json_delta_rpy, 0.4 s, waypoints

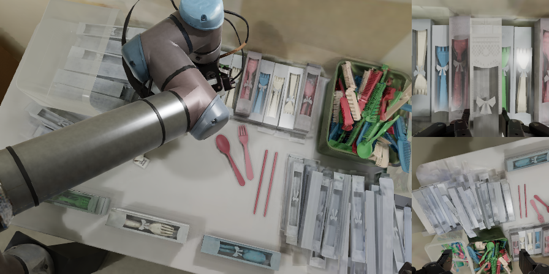R 371 -373 401, 44 1 -90, 4 100 3, 87. L 632 100 101, 0 0 -100, 23 -97 0, 41. Camera 310 -59 856, 24 11 -96, 42 -91 0

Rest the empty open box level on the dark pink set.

{"right": {"position": {"x": 0.0, "y": 0.0, "z": 0.1}}, "left": {"position": {"x": 16.5, "y": 48.2, "z": -27.7}, "grip": 0.46}}
